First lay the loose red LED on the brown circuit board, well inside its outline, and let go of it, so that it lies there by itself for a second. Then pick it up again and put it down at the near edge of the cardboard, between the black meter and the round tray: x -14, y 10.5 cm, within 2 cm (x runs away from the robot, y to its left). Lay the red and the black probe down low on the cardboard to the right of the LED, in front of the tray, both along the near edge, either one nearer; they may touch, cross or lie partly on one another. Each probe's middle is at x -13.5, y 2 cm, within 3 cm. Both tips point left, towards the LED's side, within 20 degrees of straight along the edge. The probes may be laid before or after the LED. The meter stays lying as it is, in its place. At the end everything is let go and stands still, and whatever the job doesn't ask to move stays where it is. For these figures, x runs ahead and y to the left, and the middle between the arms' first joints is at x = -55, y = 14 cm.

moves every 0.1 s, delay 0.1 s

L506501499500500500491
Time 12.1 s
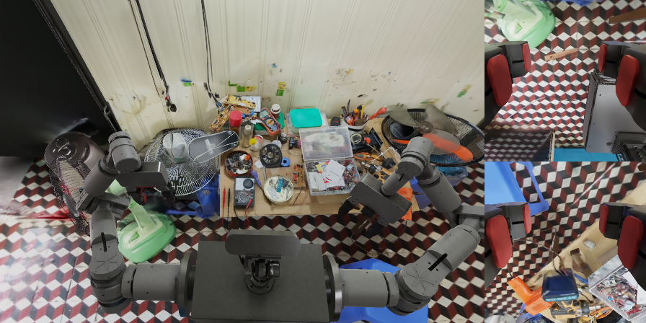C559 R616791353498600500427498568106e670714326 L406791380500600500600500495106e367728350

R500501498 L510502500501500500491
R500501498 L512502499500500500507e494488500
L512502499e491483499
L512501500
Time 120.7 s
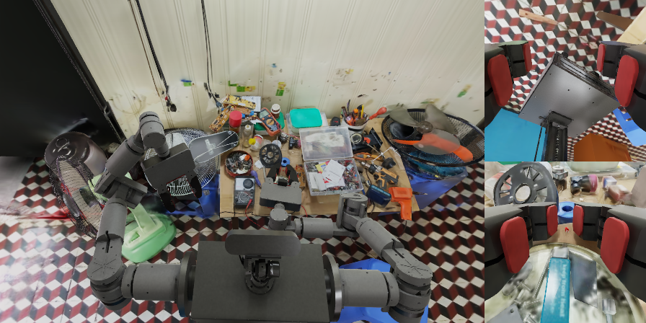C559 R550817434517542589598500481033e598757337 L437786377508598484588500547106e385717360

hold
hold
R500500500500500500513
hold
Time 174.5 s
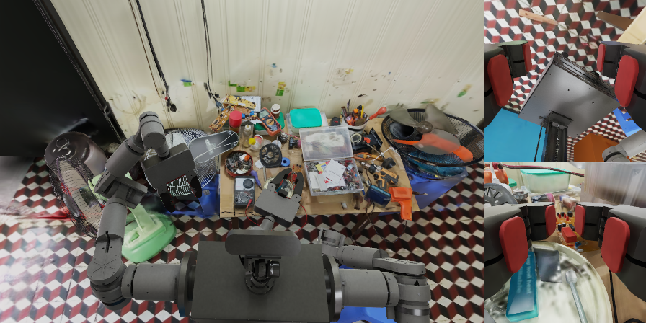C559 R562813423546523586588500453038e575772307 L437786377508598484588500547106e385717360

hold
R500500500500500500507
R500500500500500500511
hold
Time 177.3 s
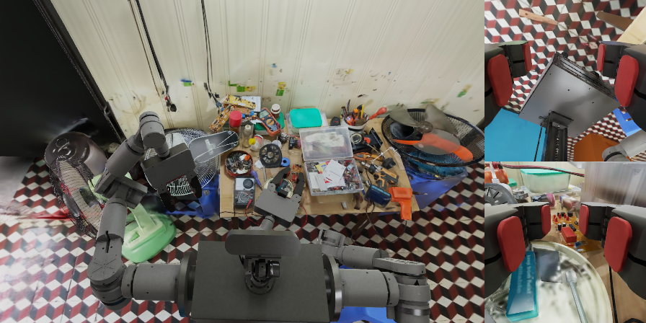C559 R562813423546523586588500453052e575772307 L437786377508598484588500547106e385717360

hold
R500500500500500500513
hold
hold
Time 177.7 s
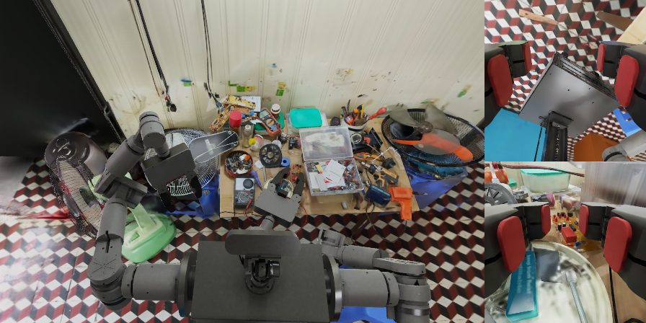C559 R562813423546523586588500453042e575772307 L437786377508598484588500547106e385717360

R500500500500500500513
hold
hold
R500500500500500500514
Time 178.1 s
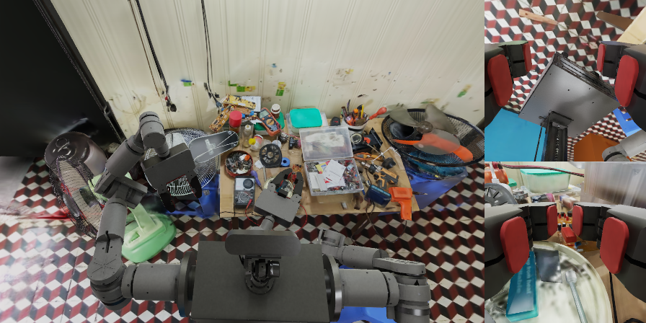C559 R562813423546523586588500453042e575772307 L437786377508598484588500547106e385717360

R500500500500500500508
hold
R500500500500500500511
R500500500500500500505
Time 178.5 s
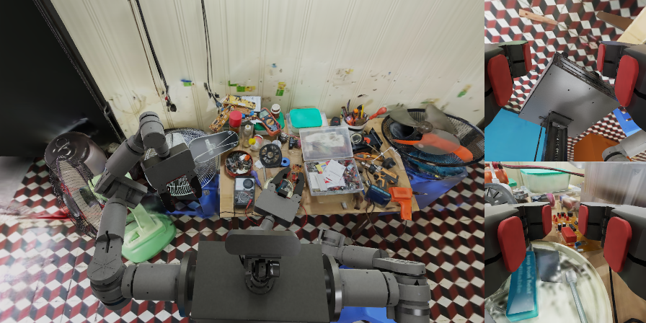C559 R562813423546523586588500453051e575772307 L437786377508598484588500547106e385717360

hold
R500500500500500500510
R500500500500500500513
hold
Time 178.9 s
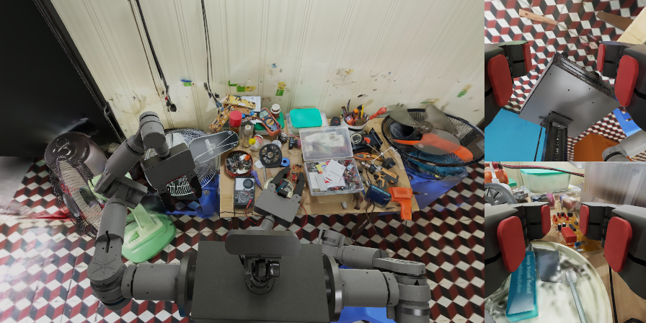C559 R562813423546523586588500453053e575772307 L437786377508598484588500547106e385717360

R500500500500500500509
R500500500500500500511
hold
R500500500500500500509
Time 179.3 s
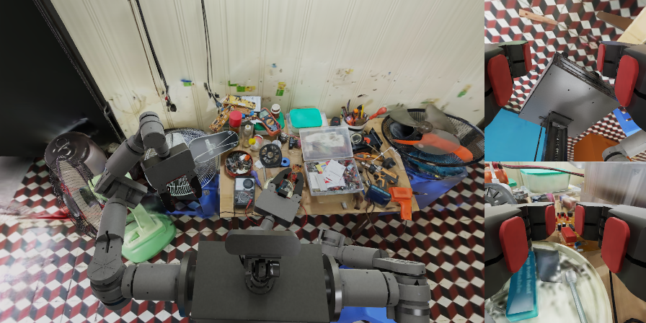C559 R562813423546523586588500453041e575772307 L437786377508598484588500547106e385717360

R501500500500500500515
hold
R500500500500500500510
R500500500500500500514
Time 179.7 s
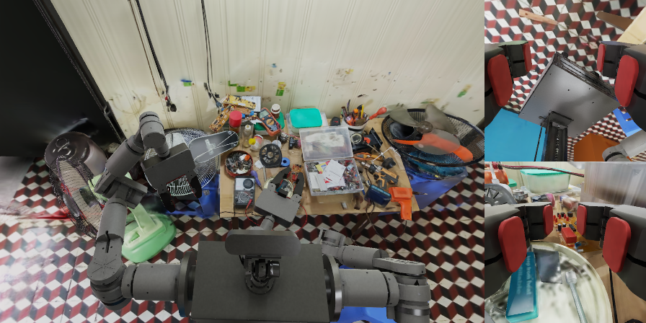C559 R562813423546523586588500453049e575772307 L437786377508598484588500547106e385717360

hold
R500500500500500500507
R500500500500500500514
hold
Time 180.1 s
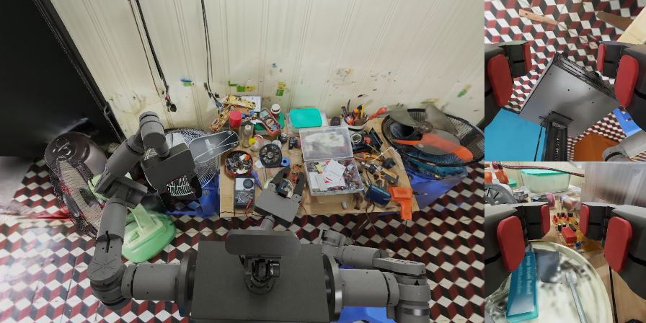C559 R562813423546523586588500453049e575772307 L437786377508598484588500547106e385717360

R500500500500500500506
R500500500500500500517
hold
R500500500500500500506
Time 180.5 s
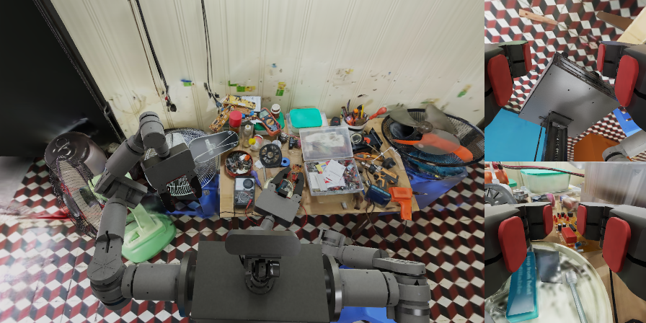C559 R562813423545523586588500453046e575772307 L437786377508598484588500547106e385717360

R500500500500500500518
hold
hold
R500500500500500500516
